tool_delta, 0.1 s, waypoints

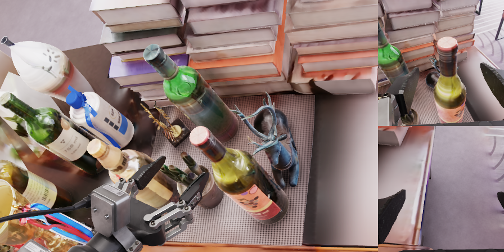R 76 708 243, 11 62 78, 99 -4 -11, 100. L -286 559 281, 44 43 79, 87 0 -49, 70. Camera 859, -39 78 48, 90 45 0

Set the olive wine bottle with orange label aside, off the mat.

L501502501500500499499
